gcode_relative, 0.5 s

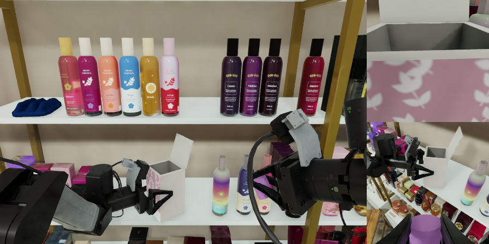R 239 -141 279, 71 59 -38, 64 -77 0, 26. L 498 51 89, 52 -85 -6, -85 -52 5, 84. Camera -124 -7 498, 95 -1 -32, -1 -100 0

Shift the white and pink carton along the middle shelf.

T1 G91 G1 X0.5 Y3.9 Z-4.3 A-0.4 B0.3 C0.6 S0.0
T2 G91 G1 X-52.9 Y2.9 Z1.1 A9.6 B-11.9 C4.1 S69.8
